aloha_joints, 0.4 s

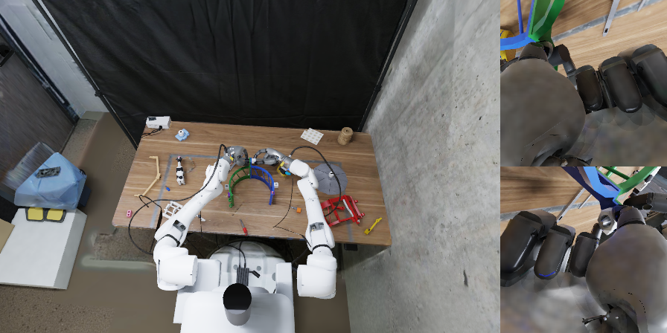R joints -27 -17 -18 -67 -10 3 42, 645 -10 152, -23 76 -61, -96 -6 28, 21, tips -70 -148 229, -69 -181 230, -31 -138 134, -12 -143 127, 7 -146 125. L joints 28 26 39 -100 42 30 -30, 642 36 152, 6 -35 -93, 98 18 -1, 18, tips -50 156 218, -51 185 220, -18 147 127, 0 153 117, 17 159 112. Camera -125 -11 1378, 51 2 -86, 5 -100 1
[0.485, 0.462, 0.686, -1.749, 0.726, 0.521, -0.531, 0.19, -0.050, 0.156, 0.218, -0.051, 0.185, 0.220, -0.018, 0.147, 0.127, 0.000, 0.153, 0.117, 0.017, 0.159, 0.112, -0.468, -0.298, -0.313, -1.169, -0.174, 0.056, 0.731, 0.22, -0.070, -0.148, 0.229, -0.069, -0.181, 0.230, -0.031, -0.138, 0.134, -0.012, -0.143, 0.127, 0.007, -0.146, 0.125]

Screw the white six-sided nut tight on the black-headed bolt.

[0.485, 0.462, 0.686, -1.750, 0.726, 0.521, -0.531, 0.00, -0.050, 0.156, 0.218, -0.050, 0.185, 0.219, -0.018, 0.147, 0.127, 0.000, 0.153, 0.117, 0.017, 0.159, 0.112, -0.449, -0.295, -0.318, -1.154, -0.167, 0.025, 0.765, 0.00, -0.070, -0.148, 0.229, -0.069, -0.181, 0.230, -0.031, -0.138, 0.134, -0.012, -0.143, 0.127, 0.007, -0.146, 0.125]
